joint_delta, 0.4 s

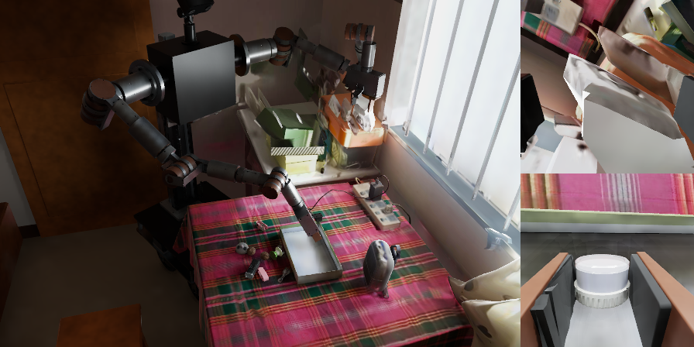R joints -37 98 77 -37 16 62 -36, 654 -8 44, 35 32 -88, 84 -52 14, 29. L joints -153 -54 124 -105 -75 131 24, 478 427 344, 0 2 -100, -100 -3 0, 72. Camera 1400 -949 1117, -61 55 -56, 67 74 0

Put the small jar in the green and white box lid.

R507496476533522473501498
